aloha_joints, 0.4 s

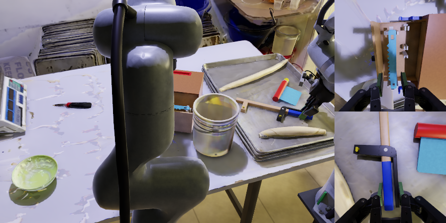R joints 14 11 -36 -151 69 149 -134, 399 -428 47, 26 32 -91, 77 -64 -1, 32. L joints -12 15 -8 -118 3 133 -83, 550 108 163, 0 1 -100, 88 -47 0, 40. Camera -482 407 966, 74 -22 -64, -29 -96 -1
[-0.205, 0.261, -0.143, -2.065, 0.047, 2.322, -1.445, 0.45, 0.251, 0.189, -0.624, -2.630, 1.208, 2.597, -2.336, 0.36]

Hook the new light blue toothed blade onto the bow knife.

[-0.203, 0.296, -0.141, -2.073, 0.046, 2.368, -1.434, 0.45, 0.251, 0.189, -0.624, -2.630, 1.208, 2.597, -2.336, 0.00]
